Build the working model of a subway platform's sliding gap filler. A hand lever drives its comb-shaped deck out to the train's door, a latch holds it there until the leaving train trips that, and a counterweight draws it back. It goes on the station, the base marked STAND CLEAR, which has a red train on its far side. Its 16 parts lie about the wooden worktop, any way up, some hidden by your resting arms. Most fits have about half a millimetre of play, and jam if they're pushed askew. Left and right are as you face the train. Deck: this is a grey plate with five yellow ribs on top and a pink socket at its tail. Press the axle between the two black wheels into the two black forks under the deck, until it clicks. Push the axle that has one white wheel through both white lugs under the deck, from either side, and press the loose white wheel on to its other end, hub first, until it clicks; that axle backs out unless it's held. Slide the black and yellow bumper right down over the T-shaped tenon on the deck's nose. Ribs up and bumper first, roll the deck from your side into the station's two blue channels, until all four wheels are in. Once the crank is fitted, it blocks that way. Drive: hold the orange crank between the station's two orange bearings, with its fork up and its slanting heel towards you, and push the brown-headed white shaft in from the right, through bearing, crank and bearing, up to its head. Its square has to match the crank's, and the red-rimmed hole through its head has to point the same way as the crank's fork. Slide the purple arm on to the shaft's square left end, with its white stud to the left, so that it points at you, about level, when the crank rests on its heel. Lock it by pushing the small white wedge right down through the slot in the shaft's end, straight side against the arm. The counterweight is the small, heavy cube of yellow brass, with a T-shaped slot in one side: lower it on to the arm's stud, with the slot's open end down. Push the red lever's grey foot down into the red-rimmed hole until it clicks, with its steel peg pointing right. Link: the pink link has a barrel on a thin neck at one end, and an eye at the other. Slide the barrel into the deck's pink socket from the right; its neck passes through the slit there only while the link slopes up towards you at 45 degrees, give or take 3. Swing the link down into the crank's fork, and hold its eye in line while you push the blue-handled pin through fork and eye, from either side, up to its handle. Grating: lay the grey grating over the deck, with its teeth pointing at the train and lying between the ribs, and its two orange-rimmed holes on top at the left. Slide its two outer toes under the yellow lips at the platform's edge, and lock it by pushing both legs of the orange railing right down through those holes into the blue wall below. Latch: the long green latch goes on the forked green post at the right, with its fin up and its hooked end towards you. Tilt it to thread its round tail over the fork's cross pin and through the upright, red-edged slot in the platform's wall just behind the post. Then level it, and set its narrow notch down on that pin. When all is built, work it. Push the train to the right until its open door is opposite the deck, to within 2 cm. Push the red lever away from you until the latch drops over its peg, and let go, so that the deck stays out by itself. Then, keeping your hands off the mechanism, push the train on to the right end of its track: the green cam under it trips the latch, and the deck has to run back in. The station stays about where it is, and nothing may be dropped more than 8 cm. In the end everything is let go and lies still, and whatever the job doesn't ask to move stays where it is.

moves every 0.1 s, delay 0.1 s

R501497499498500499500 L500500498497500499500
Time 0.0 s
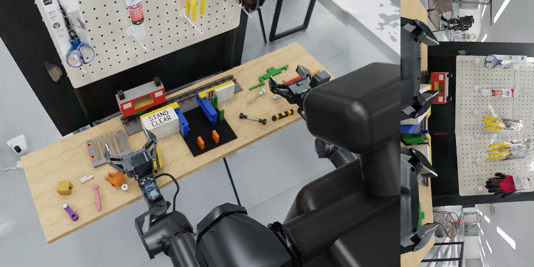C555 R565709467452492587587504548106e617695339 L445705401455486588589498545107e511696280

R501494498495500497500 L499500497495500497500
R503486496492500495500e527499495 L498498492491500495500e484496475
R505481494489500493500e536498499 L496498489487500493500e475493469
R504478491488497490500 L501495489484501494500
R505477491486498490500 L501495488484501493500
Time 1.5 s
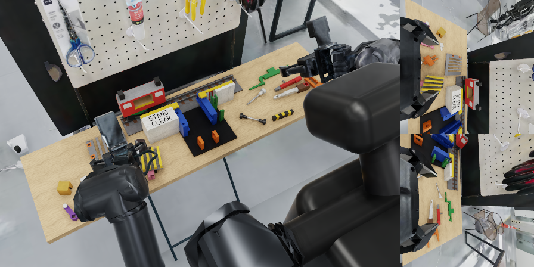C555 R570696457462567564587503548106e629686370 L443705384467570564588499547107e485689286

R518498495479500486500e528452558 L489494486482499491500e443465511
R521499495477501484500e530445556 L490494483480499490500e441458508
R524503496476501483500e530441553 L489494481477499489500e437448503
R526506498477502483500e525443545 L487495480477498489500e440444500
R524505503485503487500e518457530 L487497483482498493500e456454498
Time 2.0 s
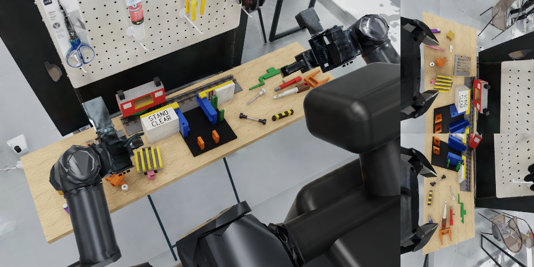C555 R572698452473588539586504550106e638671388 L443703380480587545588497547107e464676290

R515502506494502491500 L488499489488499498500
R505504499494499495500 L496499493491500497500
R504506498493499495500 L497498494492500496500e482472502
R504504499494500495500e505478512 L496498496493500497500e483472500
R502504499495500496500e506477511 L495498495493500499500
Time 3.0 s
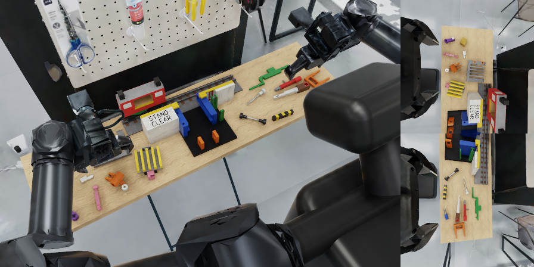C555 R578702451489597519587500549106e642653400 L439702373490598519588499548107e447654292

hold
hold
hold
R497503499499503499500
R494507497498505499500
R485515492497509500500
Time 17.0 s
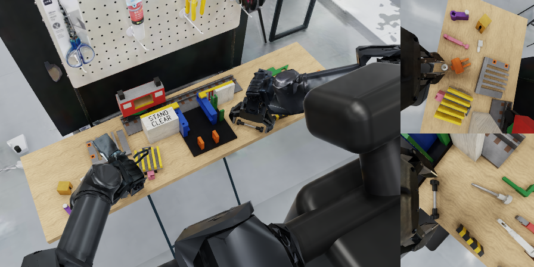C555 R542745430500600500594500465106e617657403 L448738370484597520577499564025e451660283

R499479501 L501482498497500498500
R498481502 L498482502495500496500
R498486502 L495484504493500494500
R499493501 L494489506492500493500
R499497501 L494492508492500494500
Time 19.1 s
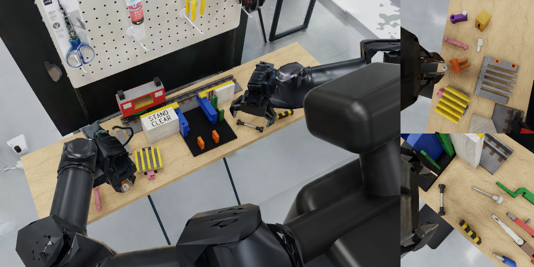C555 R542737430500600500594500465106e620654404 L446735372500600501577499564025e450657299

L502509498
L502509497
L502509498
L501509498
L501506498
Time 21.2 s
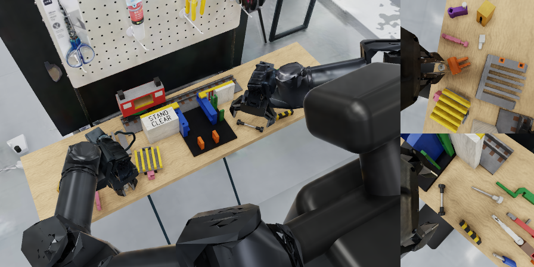C555 R542737430500600500594500465106e620654404 L446740371500600500577499564025e451659300

L500501500500500500474
L500500500500500500481
L500500500500500500481
L500500500500500500481
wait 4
L500500500500500500514
L500500500500500500506
hold
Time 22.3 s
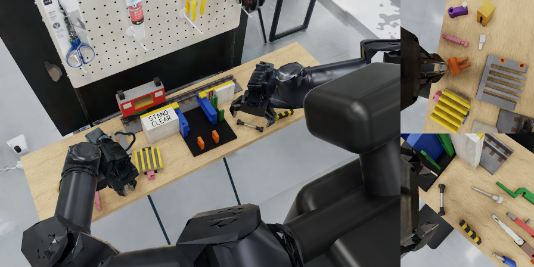C555 R542737430500600500594500465106e620654404 L446740371500600500577499564023e451659300

hold
hold
hold
L500495500
L500491500
L500483501
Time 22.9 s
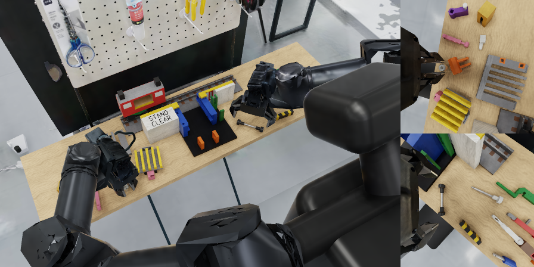C555 R542737430500600500594500465106e620654404 L447739371500600500577500564025e451658299

L499476501
L498477503
L497481503
L499490502
L498495502
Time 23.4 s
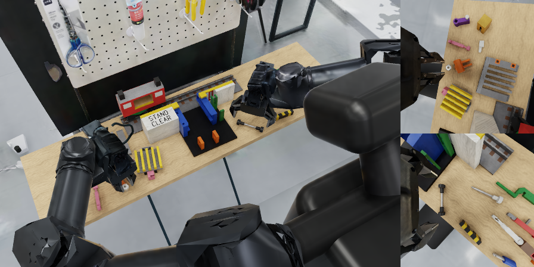C555 R542737430500600500594500465106e620654404 L447730370501600500577500564025e449656297

L499498501
L499498501
L499498501
L499499501
L499499501
L500499502
L500499502
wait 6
L500502500500504500500
L500504499500507500500
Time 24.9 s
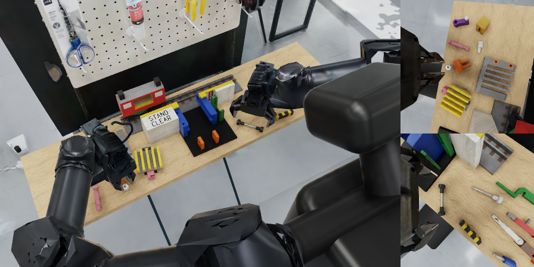C555 R542737430500600500594500465106e620654404 L447729371500600500578499563025e449656298

L500507499500512500500
L500509500500516500500
L500509501499516500500
L500510501500514500500
L501509501500508500500
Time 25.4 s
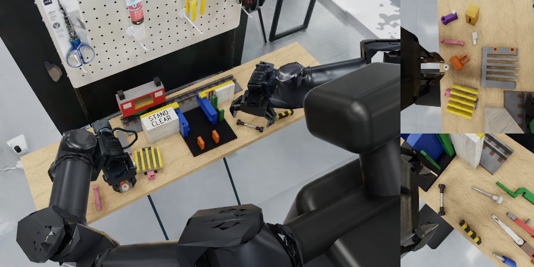C555 R542737430500600500594500465106e620654404 L446734371500600500591500542025e450655303

L501508500e498494504
L501507500e497493502
L497507498499502501500
L499505499
L501507498
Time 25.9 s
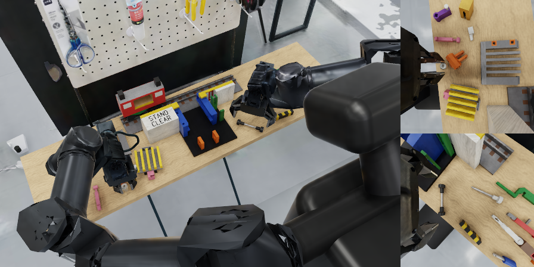C555 R542737430500600500594500465106e620654404 L446737371500600501593500537025e450654305

L503510497
L505510497
L506507496e498497499
L501502497e497495498
L498500498
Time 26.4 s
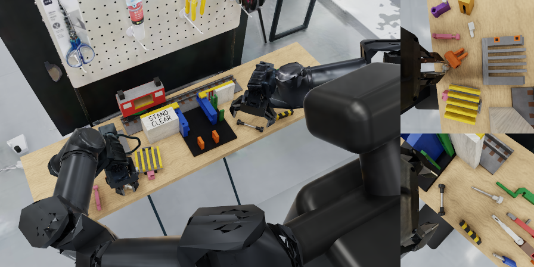C555 R542737430500600500594500465106e620654404 L447740371501600500593499537025e450654306

hold
hold
hold
L500500500500500500474
L500500500500500500474
L499501499500500500484
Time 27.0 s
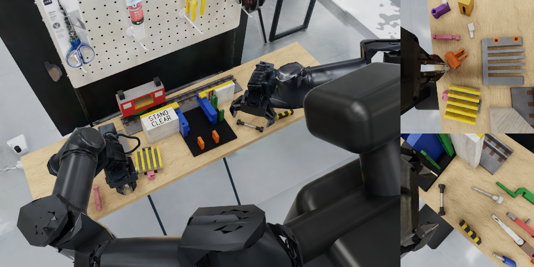C555 R542737430500600500594500465106e620654404 L447739371500600500593500537014e450653306

L500501498500500500489
L500501498500500500489
L501501498500500500489
L501501498
L500501499
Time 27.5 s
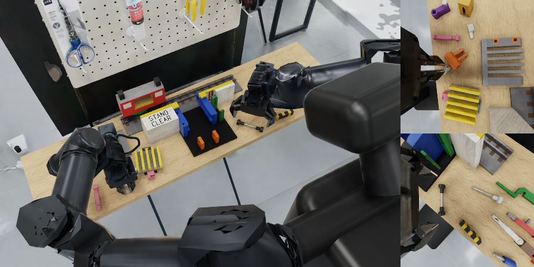C555 R542737430500600500594500465106e620654404 L447739371500600501593500537012e450653306

L500501499
hold
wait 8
R506498503 L501496499
R511496506 L501490499
R521492513 L508480501500498500490
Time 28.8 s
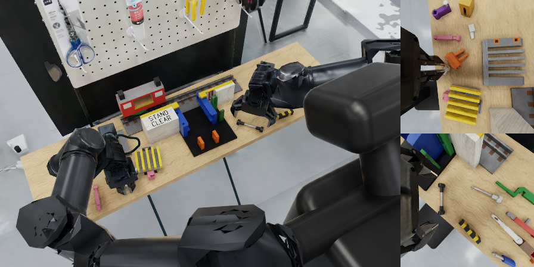C555 R543737430500600500594500465106e621654404 L447739370500600500593500537012e450653305

R527488517 L514472504500496500490
R523490515 L512479504
R519492513 L516482503501496500490
R520492511 L524479504501493500490
R523490515 L530479504501494500490
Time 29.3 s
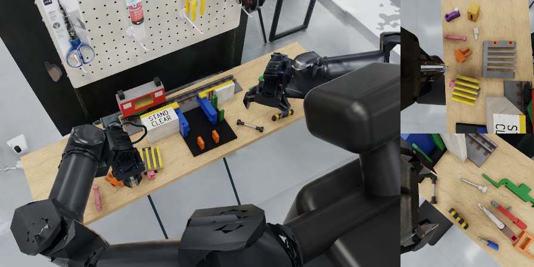C555 R554733436500600499594500465106e629650405 L454728372500600500590500544012e448652302

R515493510 L518488502500497500490
R508495506 L520489503500496500490e496492498
R506496503 L526485506500492500490e496491499
R508496506 L531480509501493500490
R506497505 L520487506501496500490
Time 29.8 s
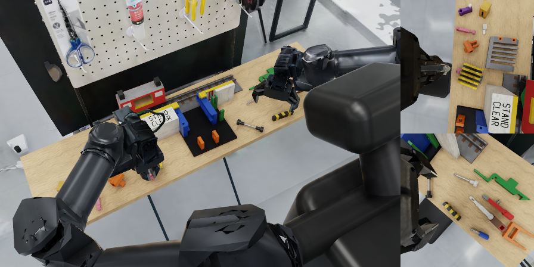C555 R561730440500600500594500465106e634648405 L467721374500600500584500555011e447650299

R502498503 L522489507500496500490
L528488511500492500490e499494510
L536487514501492499490e500492513
L521489509501496500490
L522492511501495500490
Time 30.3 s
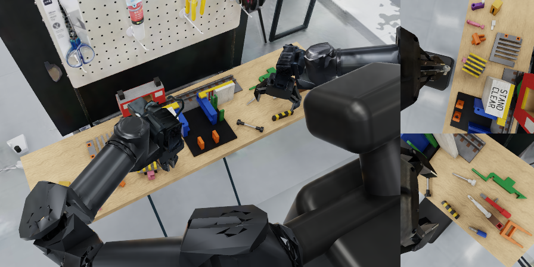C555 R562730441500600500594500465106e635647405 L480715378500600500576500565011e447649303

L527493516500491500490
L536493518500492499490e506498524
L523496511500495500490e501490518
L519497514501496501490
L524500520501492500490
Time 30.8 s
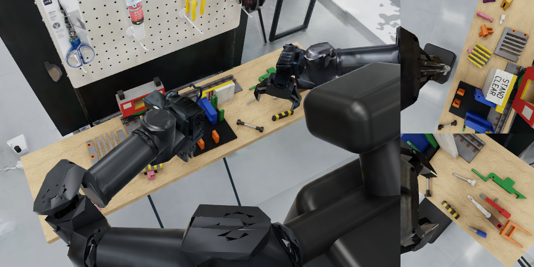C555 R562729441500600500594500465106e635647405 L492713385500600500567500574011e450649311

L531501522501491500490
L521501513500495500490e507493521
L520505514500495499490e508490523
L518505523500492501490
L525508525500492501490
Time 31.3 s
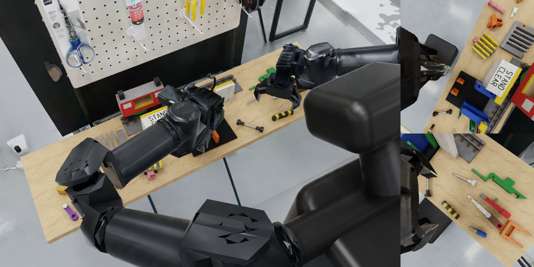C555 R562729441500600500594500465106e635647405 L503715394500600500556500583011e455649322

L517505516500495500490
L516509515500495500490e513494521
L518513522500492500490e519494526
L520512527500493501490
L513508518500495500490
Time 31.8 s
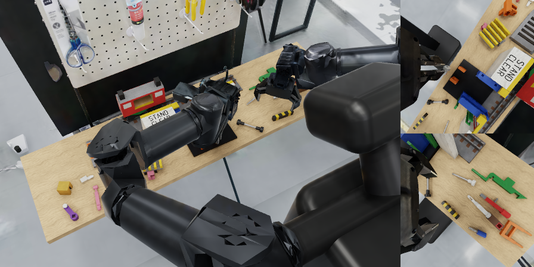C555 R562729441500600500594500465106e635647405 L513721405500600500545500589011e465650334

L512511517500495500490
L514516520500494500490
L516517520500494500490
L512513515500495500490
L508512511500496500490
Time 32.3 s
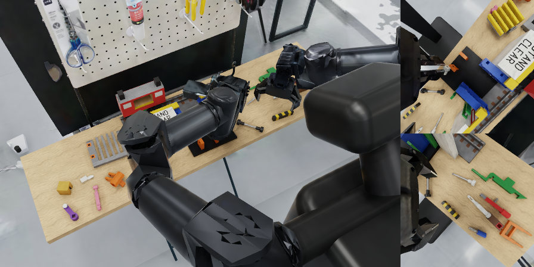C555 R562729441500600500594500465106e635647405 L520727415500600501536499593011e477653342

L506512509
L504511507499498500490
L504509505
L503507504500499500490
L503506503
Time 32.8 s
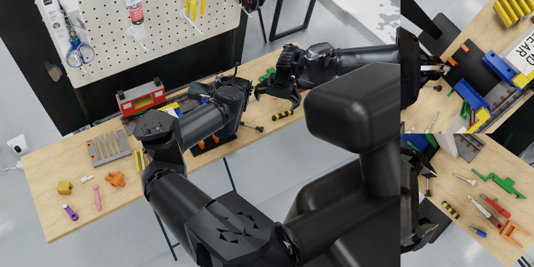C555 R562729441500600500594500465106e635647405 L523733419499600500532500595011e483655346

L502504502
L502504501500499500490
L501506501
L501507501
L500504500
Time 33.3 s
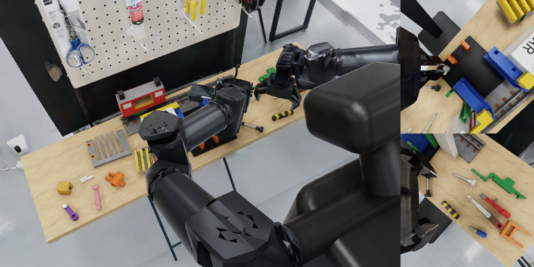C555 R562729441500600500594500465106e635647405 L523735420499600501531500595011e486656346

hold
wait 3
L500500501
L500501501
L500502501
L501503500
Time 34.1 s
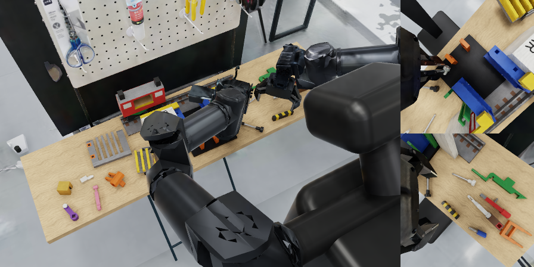C555 R562729441500600500594500465106e635647405 L523736420499600501531500595011e486656346

L502503500
L502503500
L500500500
L500500500
L500499500
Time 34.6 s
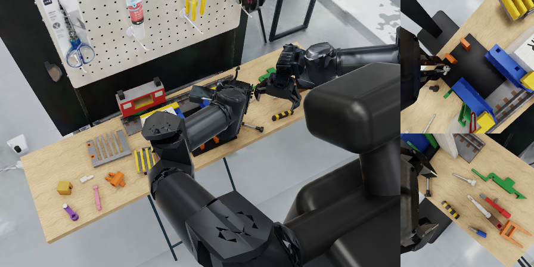C555 R562729441500600500594500465106e635647405 L524737420499600501531500595011e487657346

L500498500
L499497500
L499498500
L499498501
L499498501
L499498501500500500515
L499498501500500500515
L499498501500499500512
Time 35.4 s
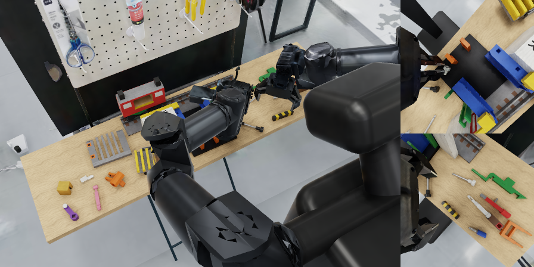C555 R562729441500600500594500465106e635647405 L524737420499600500531500595017e487657346

L499498501
L499498501
L500498501
L500498501
L500498501
L500498501
L499499501
L499499501
L499499501
L499498502
L499498501
L500499501
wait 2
R500500500500500500460 L500494501
R500500500500500500460 L500490501
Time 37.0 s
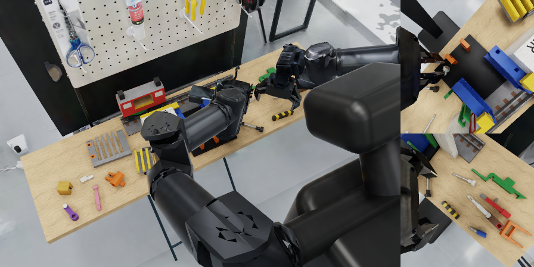C555 R562729441500600500594500465102e635647405 L524737420499600500530500595024e486656346

R500500500500500500460 L498481500502502501500
R500500500500500500460 L495476498502503501500
R500500500500500500468 L488478495504507503500
R500500500500500500481 L482482492507510505500
R494500497500502500493 L477488487508513506500
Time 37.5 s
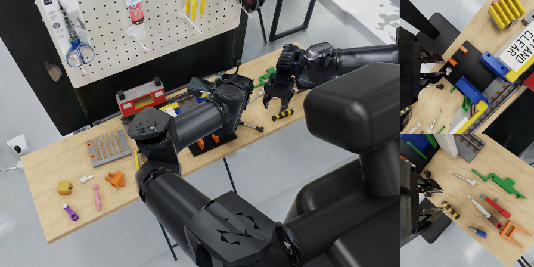C555 R562729441500600500594500465038e635647405 L521727418497600505537497593024e479653344

R487500494500504500500 L476491486508515507500
R475500486500507500500 L476492486507513507500e470483484
R468500482500510500500 L478492487507512506500e473482484
R471501483499507501500 L482493490505510505500
R472501484499507501500 L484495490504509504500
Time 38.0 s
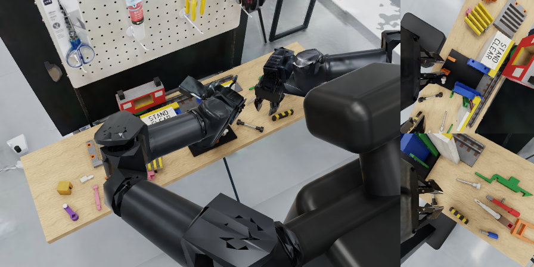C555 R552729437500600500588500453034e628650405 L510723412489597520558490581024e464646336

R470500484500510500500 L484495490506510504500
R465500481500509500500 L482495489506510505500
R464500480499508500500 L483494489505510505500
R465500481499509500500 L483494490505510505500
R466500482500510500500 L482494490505509505500
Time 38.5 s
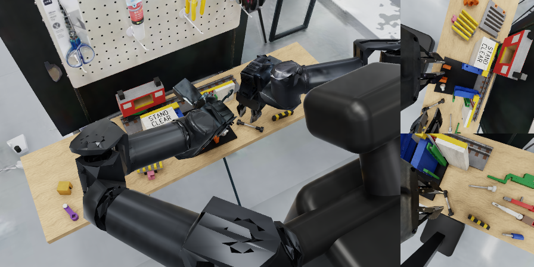C555 R537729430500600500578500438034e615654404 L502720407486594532573488568024e456642327

R466500482500510500500 L482494488506510505500
R465500481500510500500 L480493487507512505500
R471500484500507501500 L483495489505509504500
R478500487499504501500e477497496 L481494488505510505500
R484500492500505500500e480495497 L479492486507514507500
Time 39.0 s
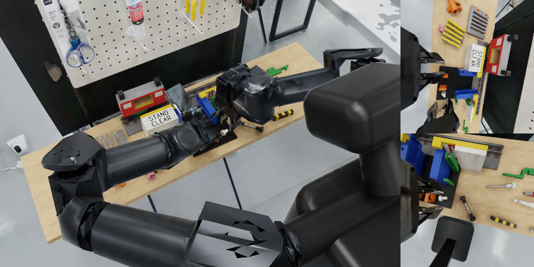C555 R522729422500600500566500425034e600657400 L493717402486588545585487551024e448637316

R490498497501503499500 L473492484508514507500
R495500498 L474492484508514507500
L474493484508513507500
L479493485506511505500e493496465
L484495488504508504500
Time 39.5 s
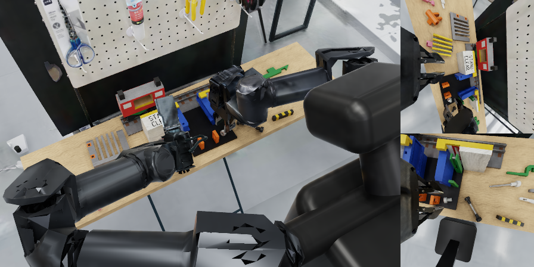C555 R518729421500600500563500423034e595656400 L481713395490578562597493525024e442632300

L488496492504506503500
L490498492503506503500
L490498492503505502500
L492497494502504502500
L493499495502503502500
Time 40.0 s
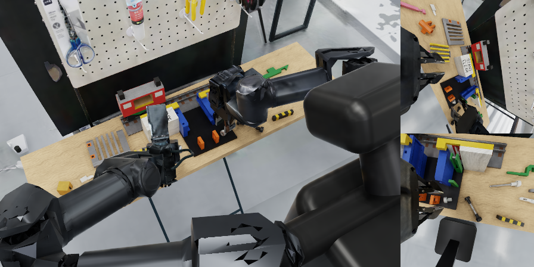C555 R518729421500600500564500423034e595656400 L475711392493573568599497513024e440630290

L496498498502502501500
L496499496501502501500
L495499496501504502500
L494499496501503502500
L496499497
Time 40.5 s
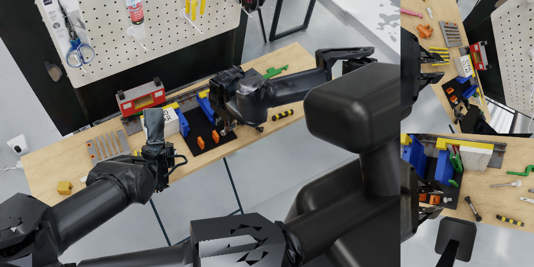C555 R518729421500600500564500423034e595656400 L473710390495571570600499508024e440630286

hold
hold
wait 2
R499506499500496501500
R498513499500493501500
R501511500500497500500
